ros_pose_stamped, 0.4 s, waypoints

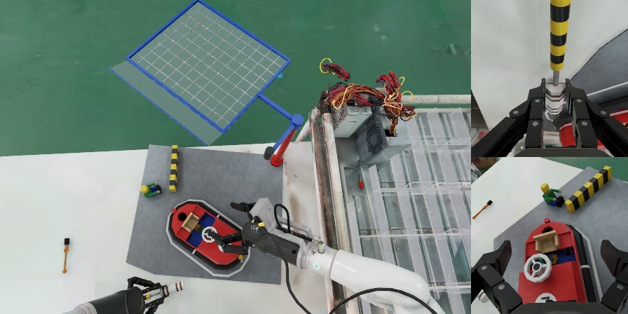R 555 40 158, 36 81 -47, 76 -54 -35, 98. L 363 188 42, 16 -47 -87, 95 31 1, 22. Camera 447 23 918, 34 -3 -94, 3 -100 4
right_pose: {position: {x: 0.5546, y: 0.0402, z: 0.1577}, orientation: {x: -0.799, y: -0.310, z: -0.365, w: 0.363}}
right_gripper: {position: 0.0984}
left_pose: {position: {x: 0.3630, y: 0.1876, z: 0.0422}, orientation: {x: 0.566, y: 0.783, z: -0.149, w: 0.210}}
left_gripper: {position: 0.0216}

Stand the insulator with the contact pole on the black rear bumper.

right_pose: {position: {x: 0.5545, y: 0.0403, z: 0.1575}, orientation: {x: -0.799, y: -0.310, z: -0.366, w: 0.363}}
right_gripper: {position: 0.0985}
left_pose: {position: {x: 0.3625, y: 0.1904, z: 0.0474}, orientation: {x: 0.568, y: 0.782, z: -0.147, w: 0.209}}
left_gripper: {position: 0.0000}
